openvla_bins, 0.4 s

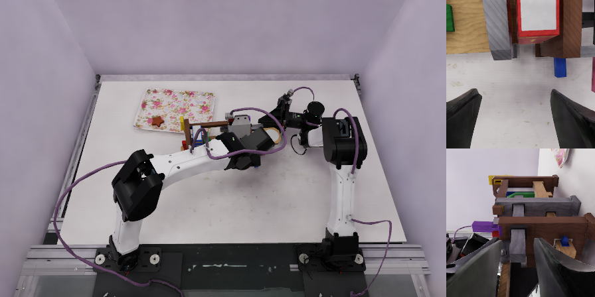R 136 -90 1059, -99 -15 8, -1 54 84, 34. L 47 31 966, -2 -17 98, 100 -7 1, 78. Camera 952, 0 -53 -85

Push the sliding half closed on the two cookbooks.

128 128 128 128 128 128 100 128 128 129 128 127 128 232
